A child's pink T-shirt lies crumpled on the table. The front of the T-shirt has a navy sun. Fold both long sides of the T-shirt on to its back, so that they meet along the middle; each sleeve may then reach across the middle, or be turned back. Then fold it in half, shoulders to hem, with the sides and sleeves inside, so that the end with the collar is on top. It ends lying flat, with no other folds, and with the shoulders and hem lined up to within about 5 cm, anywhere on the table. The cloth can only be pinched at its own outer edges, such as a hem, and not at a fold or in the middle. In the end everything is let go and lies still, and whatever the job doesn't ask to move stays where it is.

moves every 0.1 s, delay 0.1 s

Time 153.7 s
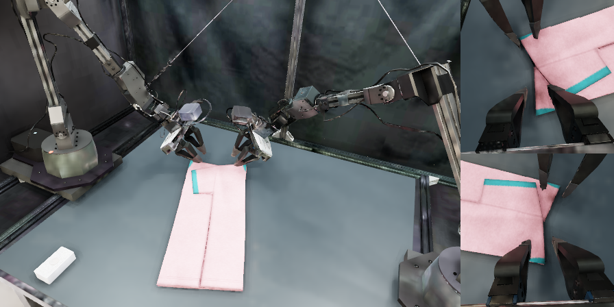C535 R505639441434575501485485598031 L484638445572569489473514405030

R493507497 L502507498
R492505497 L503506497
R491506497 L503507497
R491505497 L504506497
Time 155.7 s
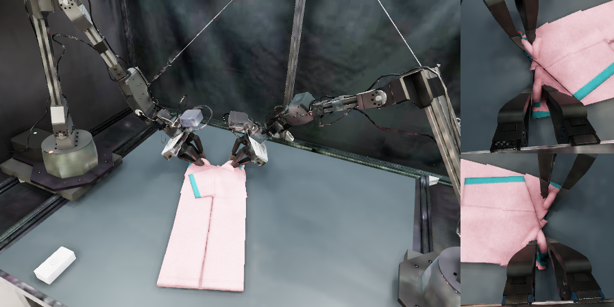C535 R503643442433574502486484598011 L484642445572569489473513405013

R500500500500500500490 L500500500
hold
hold
hold
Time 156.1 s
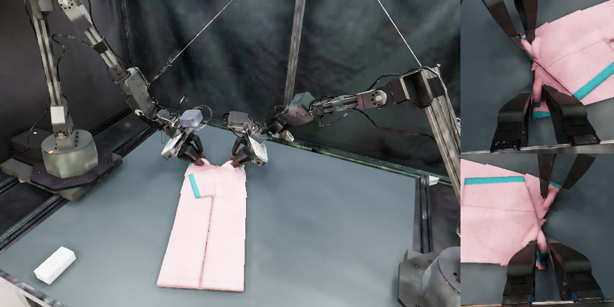C535 R503643442433574502486484598011 L484642445572569489473514405013

hold
hold
hold
hold
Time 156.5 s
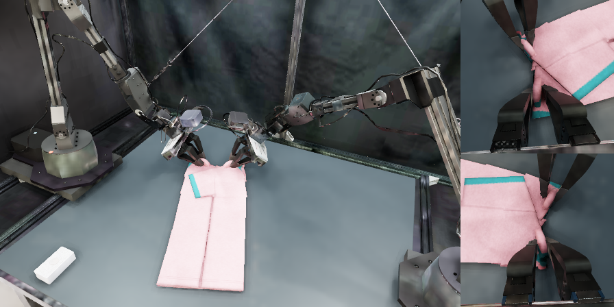C535 R503643442433574502486484598011 L484642445572569489473513405012

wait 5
R500481490501500496490 L500481491502500498490
R499461481503499492490 L500463482503500497490
R497445473505500492490 L499451473502500494490
R494435471507501494490 L498449470502500494490
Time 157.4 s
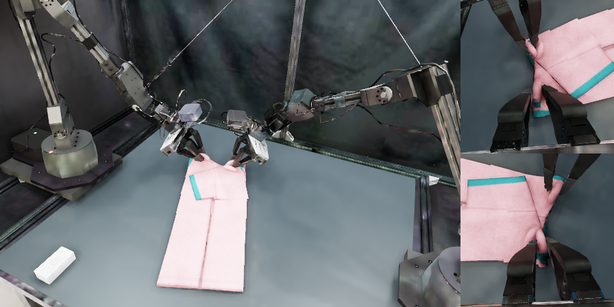C535 R504638438438579503486486598011 L485634442573567491474516405012

R495436470507503495490 L498451470501499494490
R497438471507505496490 L498453470501498493490
R498440468507505497490 L498454468502496499490
R497442466507505498490 L500453466502494504490
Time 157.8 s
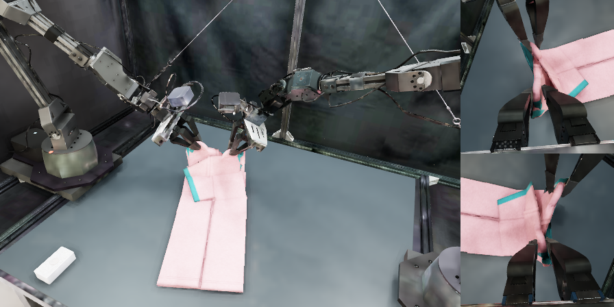C535 R502620426445583509489482598011 L483617432578563495478519404012

R497444464507504499490 L500455461502494507490
R497447463507504499490 L499455460502494508490
R497449461506504500490 L499455460503495508490
R498450460506504500490 L499456459503495507490
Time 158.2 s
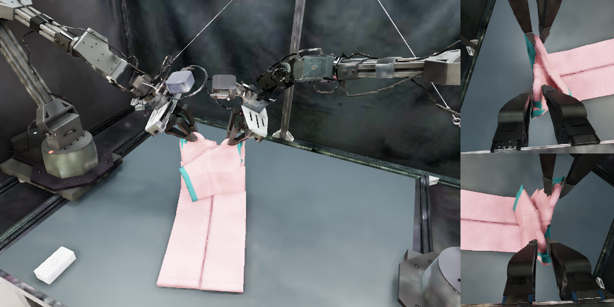C535 R501603413448584517494477597011 L482603419572570502483521404012

R498455457506504501490 L499461456503495507490
R498460454506504501490 L499465453504495507490
R498473464506502501490 L500476462504497505490
R499484476506501501490 L501488474504498502490
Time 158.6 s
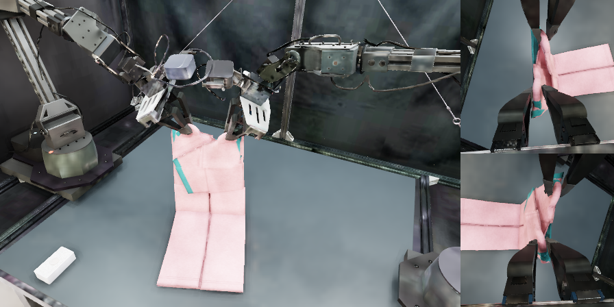C535 R499590397449583523499472596011 L481590405565576509487523403012

R501492486505501501490 L502494482503499500490
R500493488505501501490 L503495482503500499490
R499493486505501501490 L503495481503500498490
R498493485505501502490 L503495481504500498490
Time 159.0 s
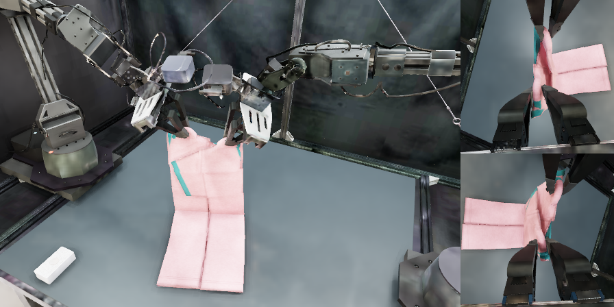C535 R499589390450582528499468595011 L480588398563577513489526404012

R498492486505501502490 L503495482504501498490
R498496487505500502490 L503498483503501498490
R498500487505500502490 L503501483503500498490
R498502488505500502490 L503503483503500499490
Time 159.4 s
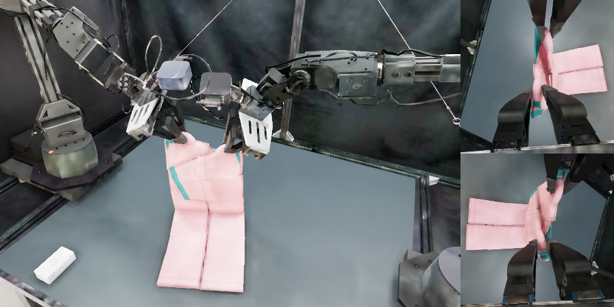C535 R499590384450581531499463593011 L480588393563576516489529405012

R498501488505501502490 L502503482504500499490
R498501488505501501490 L503503483504500498490
R498501488505500501490 L502503482503501498490
R498502488505500501490 L502503482503501498490
